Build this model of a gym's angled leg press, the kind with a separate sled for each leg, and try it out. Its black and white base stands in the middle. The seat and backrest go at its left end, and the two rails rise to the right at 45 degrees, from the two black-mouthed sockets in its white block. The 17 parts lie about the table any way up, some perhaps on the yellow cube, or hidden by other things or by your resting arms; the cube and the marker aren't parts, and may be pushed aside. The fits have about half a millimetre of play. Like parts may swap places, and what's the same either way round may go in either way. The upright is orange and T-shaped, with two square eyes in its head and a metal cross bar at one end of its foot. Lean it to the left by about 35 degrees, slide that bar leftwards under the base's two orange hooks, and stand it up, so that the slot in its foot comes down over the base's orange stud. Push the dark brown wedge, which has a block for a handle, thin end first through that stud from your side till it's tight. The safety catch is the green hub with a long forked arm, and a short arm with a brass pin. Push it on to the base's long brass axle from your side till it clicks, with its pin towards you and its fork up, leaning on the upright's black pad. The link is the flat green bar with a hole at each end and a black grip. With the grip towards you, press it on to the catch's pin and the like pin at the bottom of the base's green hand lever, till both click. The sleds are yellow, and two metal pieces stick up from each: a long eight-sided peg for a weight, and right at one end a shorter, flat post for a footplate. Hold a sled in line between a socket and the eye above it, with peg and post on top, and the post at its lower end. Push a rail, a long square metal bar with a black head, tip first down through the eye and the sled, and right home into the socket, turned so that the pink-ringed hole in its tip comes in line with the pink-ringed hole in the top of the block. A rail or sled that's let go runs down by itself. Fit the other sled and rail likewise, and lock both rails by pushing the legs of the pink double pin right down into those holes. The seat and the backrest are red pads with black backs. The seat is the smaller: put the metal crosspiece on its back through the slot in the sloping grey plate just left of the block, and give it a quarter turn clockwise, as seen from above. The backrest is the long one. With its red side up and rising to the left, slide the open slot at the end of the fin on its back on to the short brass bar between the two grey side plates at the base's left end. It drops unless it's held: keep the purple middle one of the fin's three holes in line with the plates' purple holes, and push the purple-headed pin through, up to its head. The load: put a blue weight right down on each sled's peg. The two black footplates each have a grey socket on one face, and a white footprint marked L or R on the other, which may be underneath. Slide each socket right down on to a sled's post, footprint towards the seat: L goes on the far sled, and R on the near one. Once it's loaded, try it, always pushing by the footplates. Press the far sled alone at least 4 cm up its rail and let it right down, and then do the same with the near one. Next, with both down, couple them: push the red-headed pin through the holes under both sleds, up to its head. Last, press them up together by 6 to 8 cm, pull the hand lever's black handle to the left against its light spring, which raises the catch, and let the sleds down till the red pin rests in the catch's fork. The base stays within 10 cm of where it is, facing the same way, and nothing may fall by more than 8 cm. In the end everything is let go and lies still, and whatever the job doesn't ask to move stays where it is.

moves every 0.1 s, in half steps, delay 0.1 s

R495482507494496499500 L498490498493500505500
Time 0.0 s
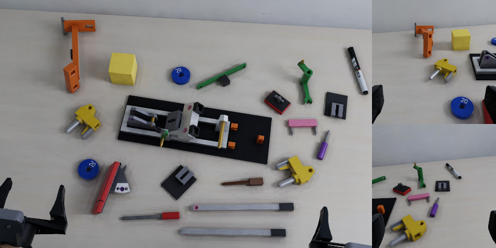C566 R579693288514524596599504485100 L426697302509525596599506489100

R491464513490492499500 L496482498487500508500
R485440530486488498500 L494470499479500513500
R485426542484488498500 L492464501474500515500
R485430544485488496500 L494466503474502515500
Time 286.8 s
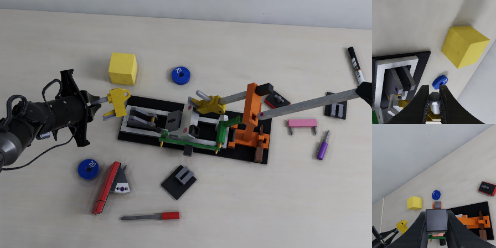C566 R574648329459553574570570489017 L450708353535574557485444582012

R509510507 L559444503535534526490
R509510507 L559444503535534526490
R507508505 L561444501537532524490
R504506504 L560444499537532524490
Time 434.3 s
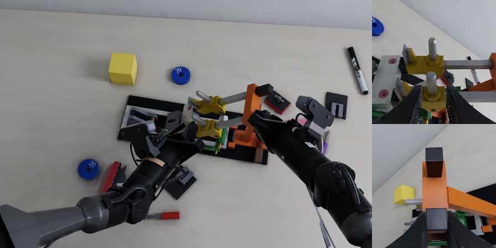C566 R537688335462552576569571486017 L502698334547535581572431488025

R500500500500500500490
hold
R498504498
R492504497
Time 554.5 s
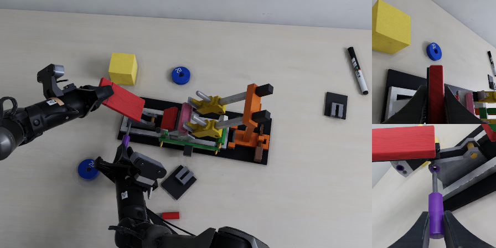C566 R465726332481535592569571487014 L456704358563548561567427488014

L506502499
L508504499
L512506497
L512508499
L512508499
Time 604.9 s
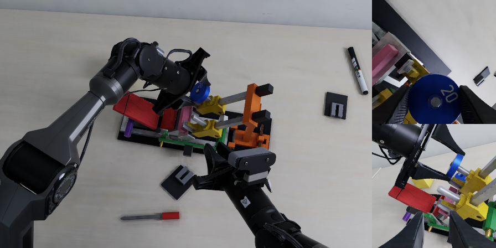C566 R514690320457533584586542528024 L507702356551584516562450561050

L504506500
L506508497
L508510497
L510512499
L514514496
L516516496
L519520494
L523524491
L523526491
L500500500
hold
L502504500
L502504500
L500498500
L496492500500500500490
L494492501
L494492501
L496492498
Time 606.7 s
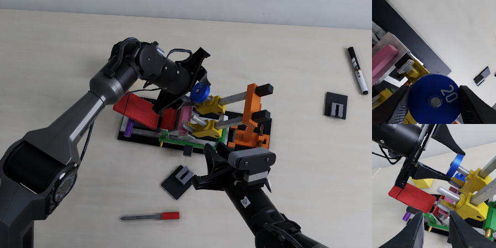C566 R514690320457533584586542528024 L507702356551584516562451561050

L498492498
L498492498
L498492498
L498492498
L498492498
L498494498
L498494498
L498494500
L498494500
L498494498
L498494500
L498494500
L498494500
L498494500
L498494500
L498494500
L498496500
L498496500
L498496500
L498496500
L498496500
L498496500
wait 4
L502502496
L501506494
L503508494
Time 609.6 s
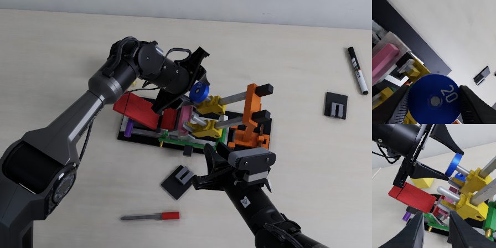C566 R514690320457533584586542528024 L507701356551584516562451561050

L505510495
L508512499
L510514499
L510516499
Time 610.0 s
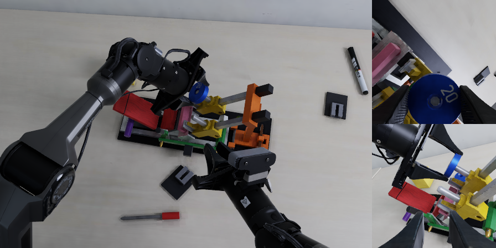C566 R514690320457533584586542528024 L507701356551584516562451561050

L512518497
L514520496
L516524496
L520526496
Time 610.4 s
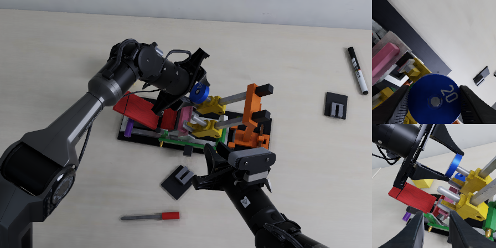C566 R514690320457533584586542528024 L507701355551584517562450561050

L522530495
L520530496
L520530496
L520530496
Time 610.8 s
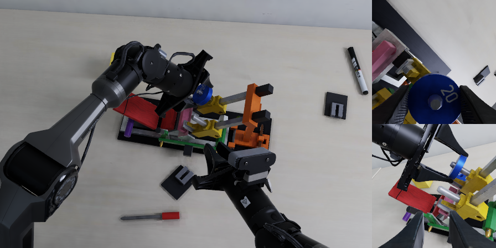C566 R514690320457533584586542528024 L509702355552584517562450560050

L518530498
L518530496
L518530498
L518530498
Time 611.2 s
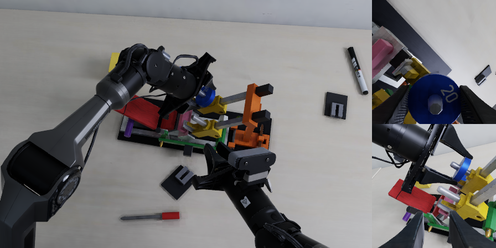C566 R514690320457533584586542528024 L511704355552584517562450560050

L518532498
L514528498
L510522499
L508520499
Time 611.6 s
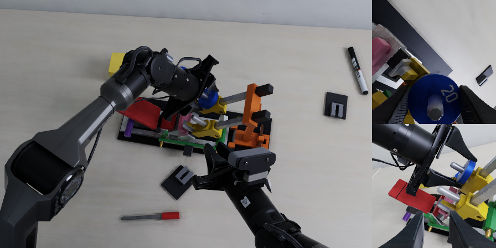C566 R514690320457533584586542528024 L512705354552584517563450560050

L508520499
L508520499
L508520499
L508520499
L508520499
L506518499
L506518499
L506516499
R507514493498500498500 L502508502500498500490
R514528486495502495500 L500500502
R529548476491502491500 L498496502502498500490
R541564469488504487500 L498492504
R545566469488506485500 L498492504504500498514
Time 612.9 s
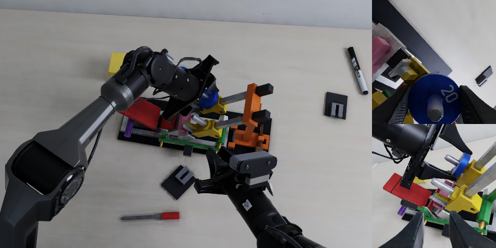C566 R516694318458537583588540526024 L512706354552584517562450561050

R545558469490506487500 L498492504504500498511
R541546473493506489500 L486474498502500500509
R536538478495504491500 L470458487
R528526483497504494500 L459448491505504507500
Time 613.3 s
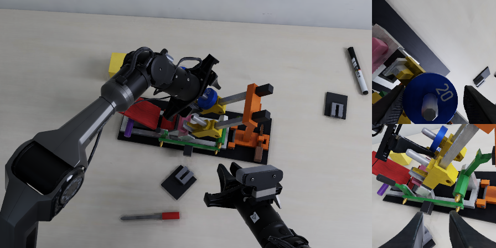C566 R522704313463545581591535522024 L513705355552583518561449561059

R523518487500502496500 L453446495512508513500
R517508492 L445456513523510521500
R511504495 L445464527531512527500
R507500495 L446474539538514530510
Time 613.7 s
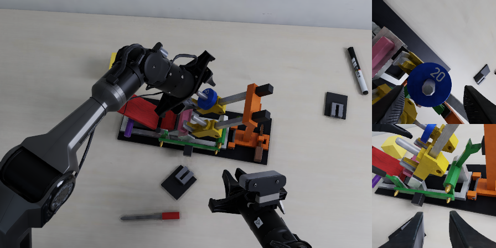C566 R524706311464547581592532522024 L508699355548585522566449555059

R508500497 L449480548540516532511
R508500497 L454490556542516533506
R508500497 L457498561542516535500
R508500497 L461510565540518535500
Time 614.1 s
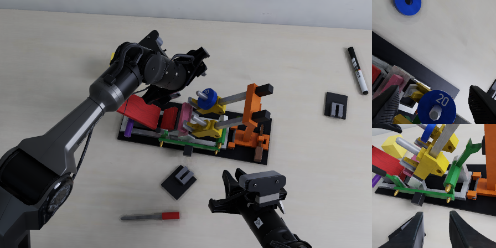C566 R524706311464547581592532522024 L501698362537586535577450540069

R508500497 L466522567537518538500
R508500497 L470532566535520538500
R508500497 L471536564535520538500
R508500497 L473540564533522538500
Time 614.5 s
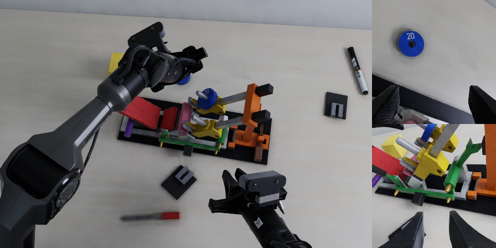C566 R524706311464547581592532522024 L497703372526583549588459523069

R508500497 L475546561533522540500
R508500497 L478562553529522543500
R508500497 L481566547525520541500
R506500497 L486550532518514530500
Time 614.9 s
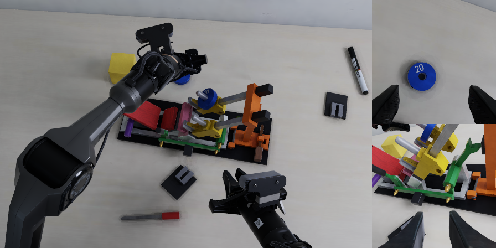C566 R525707311464547581592532522024 L495712381517578560597475505069

R504498498 L488544520511512525500
L491538511509512521500
L495538509509512521500
L493526505506506515500
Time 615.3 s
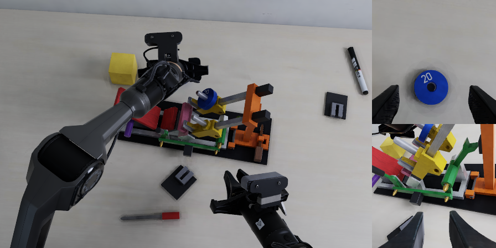C566 R525707311465547581592532521024 L495720384513576564599487496069

L492522501504504514500
L492516497501504512500
L492516497501504512500
L490516497499504512500
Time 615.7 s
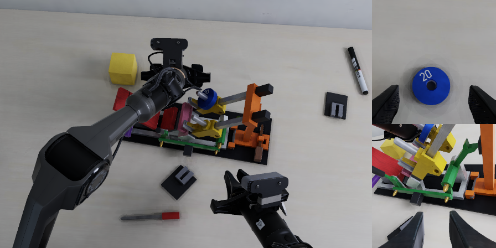C566 R525706311465547581592532521024 L496724383511576564599492492069

L490516497499502512500
L490516497501502512500
L490514497501502512500
L488512497501502512500
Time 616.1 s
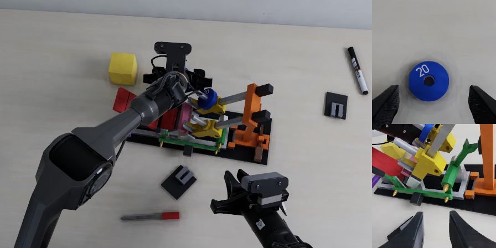C566 R525706311465547581592532521024 L497727382510576564599496490069

L486506500501500510500
L484502502501500508500
L482500504501498506500
L482500504499498506500
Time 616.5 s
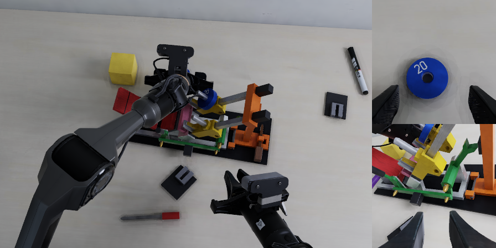C566 R525706311465547581592532521024 L498728382509576564599498488069

L482498504
L484498504
L484498504
L484496504
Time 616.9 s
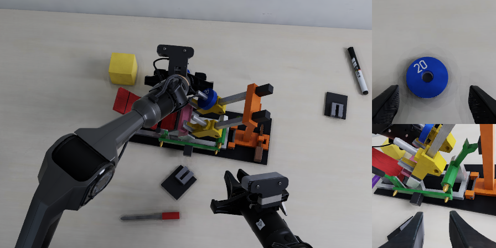C566 R525706311465547581592533521024 L498729382509576564599498488069

L482496504
L482496504
L482496504
L484496504
L482496504
L482496504
L482496504
L482496504
L484496504
L486496504
L490496503
L492494503
L492494503
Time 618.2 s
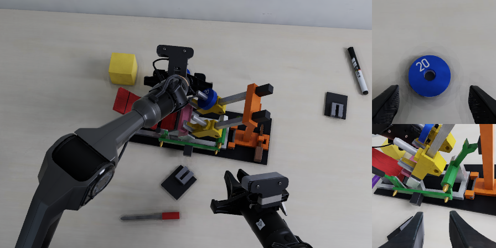C566 R525706311465547581592533521024 L497729381508577563599499488069

L492494503
L492494503
L492494503
L492494503
L493494505
L493492505
L495490505
L496490504
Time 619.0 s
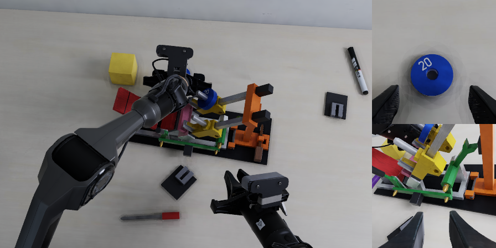C566 R525706311465547581592533521024 L496729381507577563599500488069

L496490504
L498490504
L498490504
L498490504
L498490504
L498490504
L498490504
L498492504
L500494502
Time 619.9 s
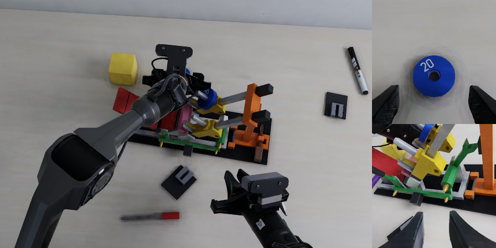C566 R525706311465547581592533521024 L496729382507577563599500489069

hold
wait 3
L501508512
L502518520502500500500
L500522518
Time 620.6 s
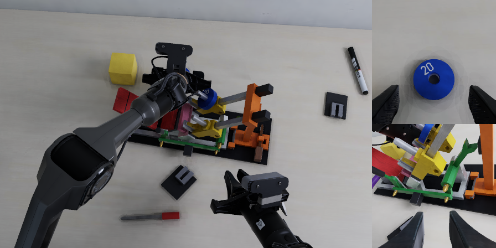C566 R525706311465547581592533521024 L496727383508576564599500489069

L498534514
L500538514
L501530512
L503528512
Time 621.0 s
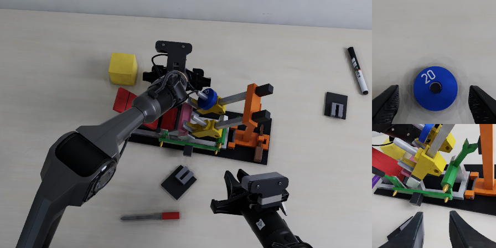C566 R525706311465547581592533521024 L496730385507576565599500490069

L503526512
L505526511
L503528510
L503528510
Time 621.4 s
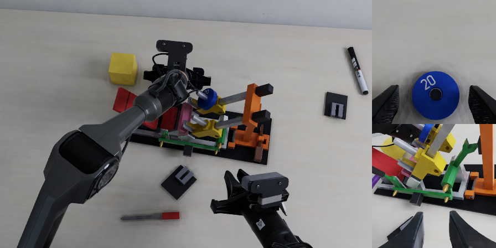C566 R525706311465547581592533521024 L496732387507576565599500489069

L503528510
L503524508
L504520502
L504518500498502498460
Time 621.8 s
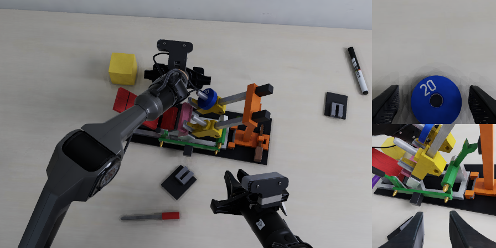C566 R525706311465547581592533521024 L496733389507576565599501489069

L504518500498502498460
L504518500500502498460
L502516500500502498463
L502518500498500498476
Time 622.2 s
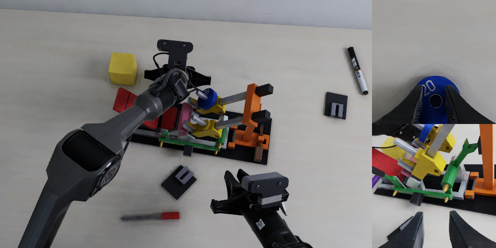C566 R525706311465547581592533521024 L496733389507576565599500489015

L500518498498500500494
L500518498
L500518498
L500518498
L500518498
L500518498
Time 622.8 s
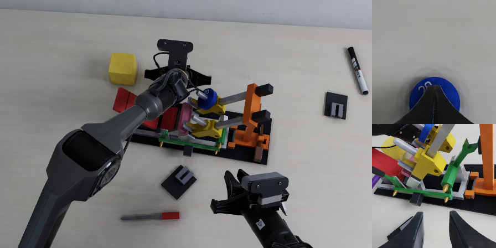C566 R525706311465547581592533521024 L496733389508576565599500488000

L500516498
L500510498
L502504500
L502504500
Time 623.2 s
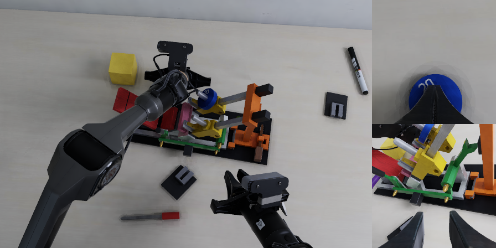C566 R525706311465547581592533521024 L496735389507576564599500489000

L502504500
L502504500
L502504500
L502504500
L502504500
L502504500
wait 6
L500502498500500500540
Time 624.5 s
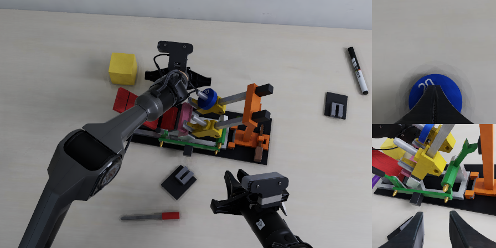C566 R525706311465547581592533521024 L497735389508576565599500488000

L500502498500500500540
L498510496498500502540
L495508495496500502540
L491508495496498502527
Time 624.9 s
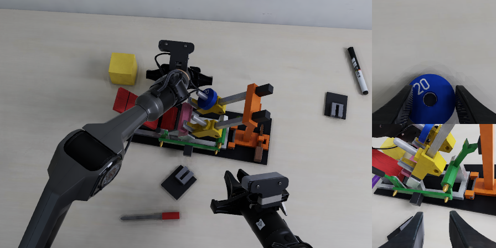C566 R525706311465547581592533521024 L498734389509575566599499488050

L489510495496498502512
L489508495
L492500497
L492496499
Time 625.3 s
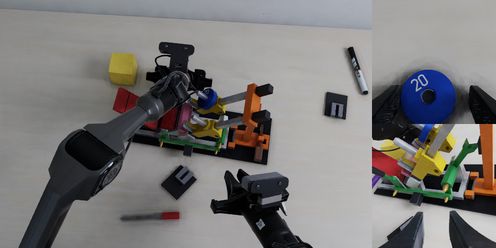C566 R525706311465547581592533521024 L497736389509576565599500487069

L492496499
L490482487
L489468475
L490456467
L496440468
